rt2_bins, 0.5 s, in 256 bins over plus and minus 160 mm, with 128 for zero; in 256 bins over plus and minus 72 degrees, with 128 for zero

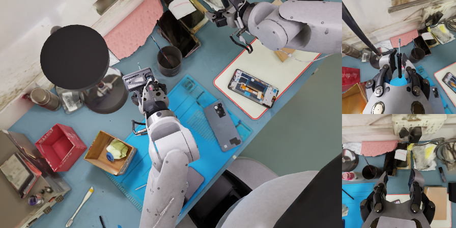R 506 -359 224, 76 0 -65, 0 -100 0, 58. L 493 -62 236, 84 -33 -43, -36 -93 0, 13. Camera 271 45 998, 12 -12 -99, -69 -72 0

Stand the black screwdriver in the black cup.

0 128 128 128 128 128 128 129 169 39 107 122 113 124 255
